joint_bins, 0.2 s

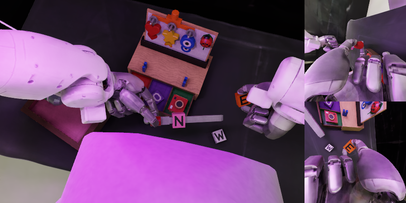R joints 136 -34 -63 110 76 -49 -32, 402 -155 168, 30 63 -71, 61 45 65, 31, tips -49 -75 199, -46 -116 198, -26 -77 97, -6 -78 92, 12 -86 82. L joints 131 -28 -70 115 9 4 -2, 304 44 171, -56 -72 -42, 49 12 -86, 18, tips -45 83 193, -43 113 194, -27 81 95, -5 83 90, 13 89 80. Camera 174 24 794, 27 6 -96, 21 -98 0

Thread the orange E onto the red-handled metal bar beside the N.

133 130 125 131 150 122 125 0 128 128 128 128 128 128 128 128 128 128 128 128 128 128 128 128 128 128 128 128 128 128 0 128 128 128 128 128 128 128 128 128 128 128 128 128 128 128
